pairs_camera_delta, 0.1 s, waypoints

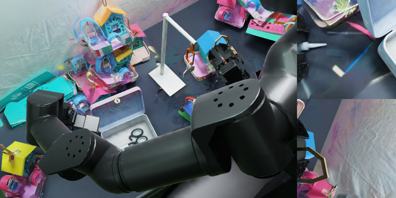R 239 -174 1158, -33 -72 61, 78 -57 -26, 6. L -278 118 1144, -5 35 94, -17 92 -35, 19. Camera 1084, 0 -46 -89

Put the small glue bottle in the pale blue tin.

R: position x=+0 y=+0 z=+0 rotation rx=-0.1 ry=+0.0 rz=+0.0 grip=-6 | L: position x=+0 y=+0 z=+0 rotation rx=+0.2 ry=+0.2 rz=-0.1 grip=-19
